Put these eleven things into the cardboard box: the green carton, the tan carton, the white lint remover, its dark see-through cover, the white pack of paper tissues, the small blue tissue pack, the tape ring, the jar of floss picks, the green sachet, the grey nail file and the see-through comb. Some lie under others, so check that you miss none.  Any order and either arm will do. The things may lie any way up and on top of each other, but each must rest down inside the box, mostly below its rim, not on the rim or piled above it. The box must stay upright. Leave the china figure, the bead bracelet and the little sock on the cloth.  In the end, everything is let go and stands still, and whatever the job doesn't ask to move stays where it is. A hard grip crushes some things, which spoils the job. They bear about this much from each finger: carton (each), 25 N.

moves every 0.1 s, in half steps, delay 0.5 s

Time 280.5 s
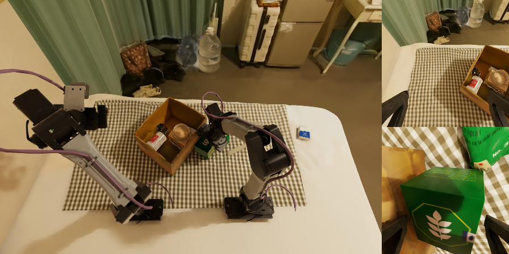C557 R518719369475596515577529443088 L418625347496559581600505502090

R495506497
R497504496
R497502496
R497502496
R497502496
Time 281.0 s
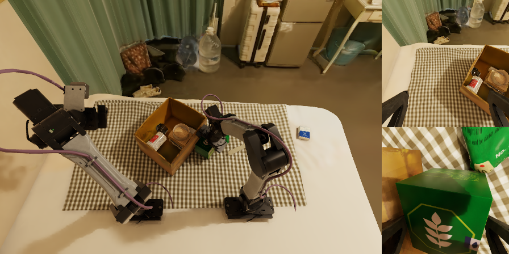C557 R517722369474595516577530443088 L418625347496559581600505502090

R497502496
hold
hold
hold
hold
R505502495497500496500
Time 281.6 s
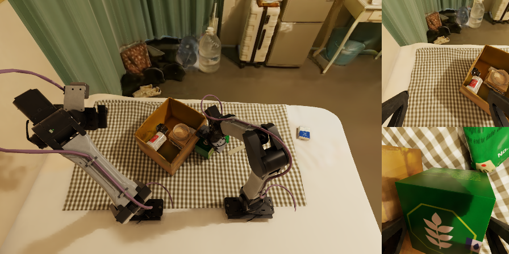C557 R517722369474595516577530444088 L418625347496559581600505502090

R508502490497500494500
R512500486494500491500
R512500488495502493500
R514500485494502489500
R519498480492502487500
R522498476489502484500
R521498480489502486500
R523496480489502482500
R525494479486502480500
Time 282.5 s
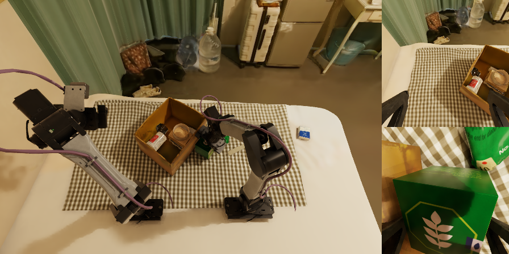C557 R517722368475596516578529444088 L418625347496559581600505502090

R526494477484502477500
R523496480486502480500
R526498477484502479500
R528496475484502477500
R530494474481502475500
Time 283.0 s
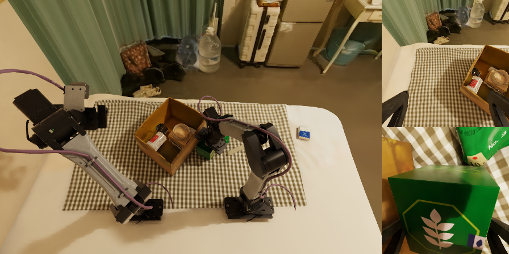C557 R518722366481597512580522444088 L418625347496559581600505502090

R525492479486502478500
R523492482489502484500
R520494486492502487500
R516494489494502491500
R515492491495502493500
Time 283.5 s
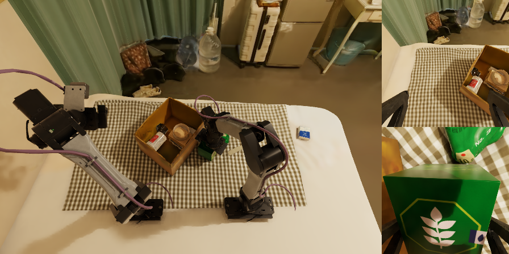C557 R520722363490599505581511443089 L418625347496559581600505502090

R513492494495502493500
R511494494497502494500
R508496499
R504498499
hold
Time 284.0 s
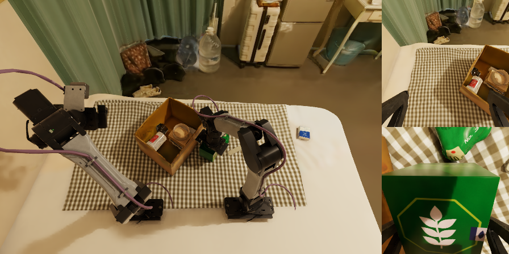C557 R521722362495600502582505443089 L418625347496559581600505502090

hold
hold
hold
hold
hold
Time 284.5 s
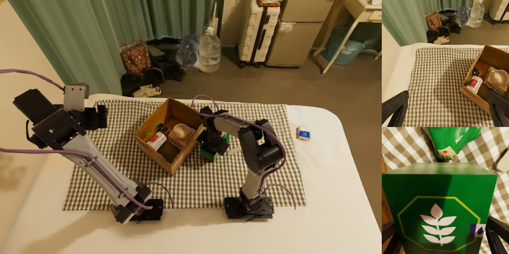C557 R523721361497600500581502442089 L418625347496559581600505502090

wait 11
R499498508498500500500
R501500514496500499500
R500500512
R504508509491498497500
R509514504489498496500
R507514503489496498500
R504512499491496497500
R503510493492496499500
R501510494494496499495
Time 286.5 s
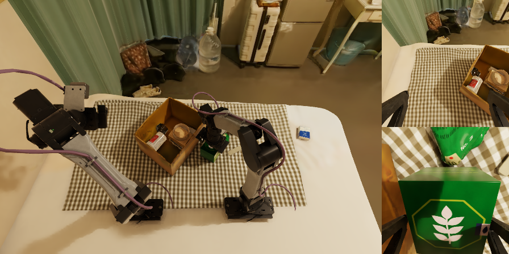C557 R522720364497600501581503441089 L418625347496559581600505502090

R501510494494496499495
R501510494494496499495
R499508494494496499495
R499506496496498501495
R498502498498498502495
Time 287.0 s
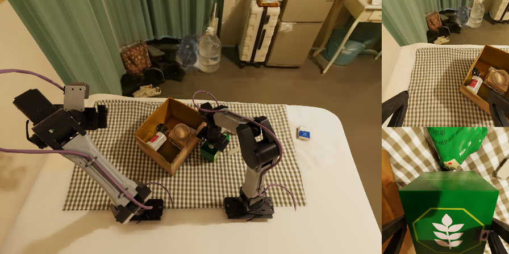C557 R523720365498600499580501441087 L418625347496559581600505502090

R498500498498500502495
R498500498500500502495
hold
hold
hold
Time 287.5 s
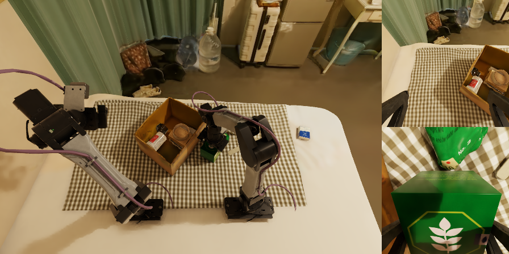C557 R523721364499600497582499442078 L418625347496559581600505502090

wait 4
R500486500500500500495
R500472500500500500508
R500442500
R500412502
R497372505504500501500
R496348499507500503500
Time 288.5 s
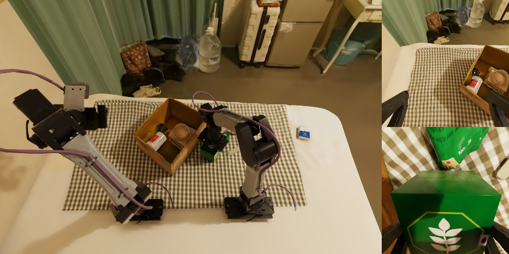C557 R523721364498600497582499442076 L418625347496559581600505502090

R492336491511500506500
R491338481516502507500
R479350475518500509500
R467360475518502511500
R456388481516502511500
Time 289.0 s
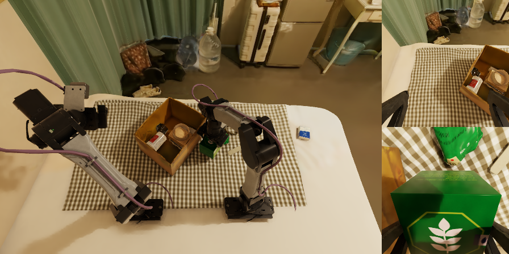C557 R521707367496600499582502442076 L418625347496559581600505502090

R447412487514504510500
R437440489508504509500
R428454493506506509500
R421476500501506508500
R417490503501508506500
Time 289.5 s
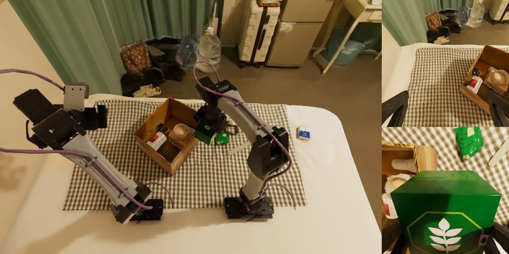C557 R514677367487598514582518446076 L418625347496559581600505502090

R414494505501508506500
R412494508503508508500
R412492510504508509500
R412494510506508509500
R410496510506506509500
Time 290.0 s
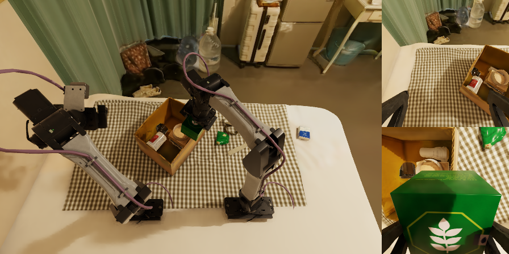C557 R498670365482597516581524447076 L418625347496559581600505502090

R410502508506506509500
R418518509501506504500
R424532510497508496500
R449554511494508489500
R475572507491506481500
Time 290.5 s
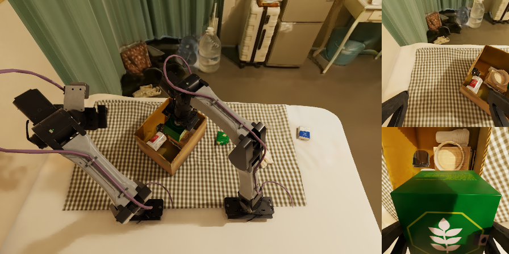C557 R482671364478596516580527447076 L418625347496559581600505502090

R496582501490506479500
R502586500490504479500
R499592496490504477500
R493596497492504479500
R489598498493502481500
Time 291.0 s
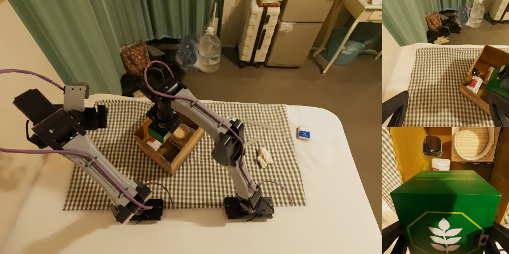C557 R468679365480597511580523445076 L418625347496559581600505502090

R491598496492502479500
R492566501498502486500
R494562503500502490500
R499556504503502493500
R499558504503502493500
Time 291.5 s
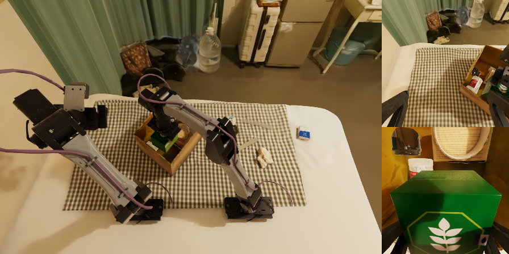C557 R469695362493600501582507443076 L418625347496559581600505502090

R497542507503502495500
R494536509506502497500
R495536507506502497500
R501540504503502495500
R501538504503502495500
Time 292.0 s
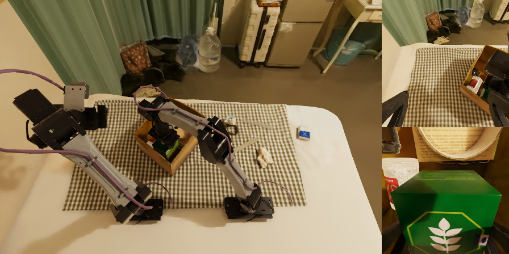C557 R469707361499600497582499443076 L418625347496559581600505502090

R499532504506502497500
R499532504506502497500
R499530504503502495500
R499526504506502497500
R499520504506502497514
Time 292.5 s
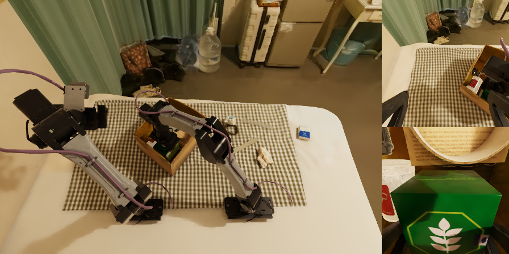C557 R469712361498600497582500443076 L418625347496559581600505502090

R501518504503502495513
R501510504503502495508
R501510504503502495500
R501510504503502495500
R501510504503502495500
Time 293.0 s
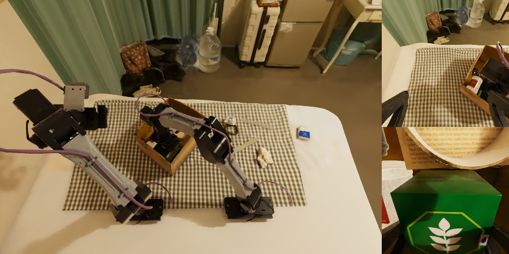C557 R468716362498600497582500443081 L418625347496559581600505502090

R501508504503502495500
R498508502
R498504502
hold
R499496504
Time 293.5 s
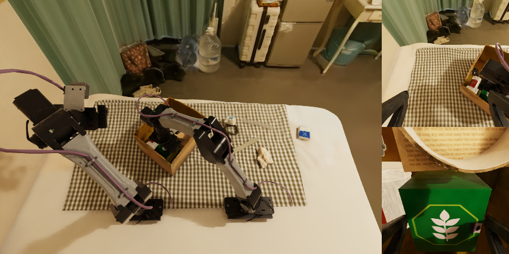C557 R469717362498600498582500442088 L418625347496559581600505502090

R498496502
hold
R500468500
R500440500
R502396500505500505500
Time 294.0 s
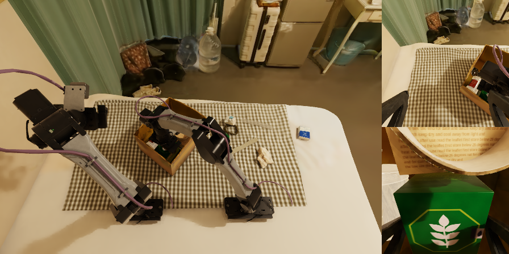C557 R469718362500600499581499442088 L418625347496559581600505502090

R509372494508500509500
R526362489510500512500
R539348489514500520500
R560362495511498516500
R576388503508496509500
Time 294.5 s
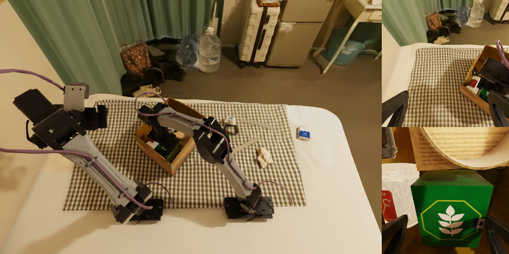C557 R466711364496600502581504442088 L418625347496559581600505502090

R595436507502494498500
R603470508496492491500
R604484504496488489495
R604484502496488491495
R602482502499486492495
